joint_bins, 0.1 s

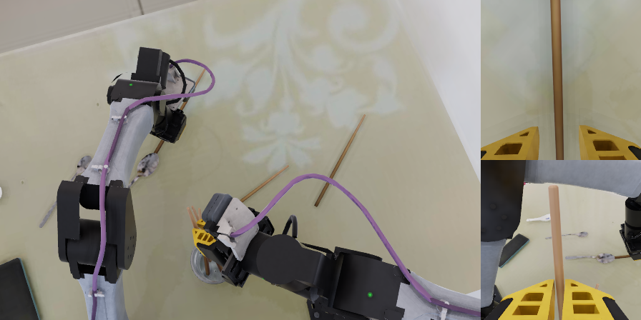R joints 62 50 56 -30 9 14, 162 30 311, 55 74 -40, 75 -65 -16, 4. L joints -19 127 99 -53 4 20, 432 71 30, 13 -11 -99, -63 -78 1, 24. Camera 51 -4 1060, 26 -5 -96, -20 -98 0

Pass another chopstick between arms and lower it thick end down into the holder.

128 128 128 128 128 128 0 128 128 127 129 128 128 65
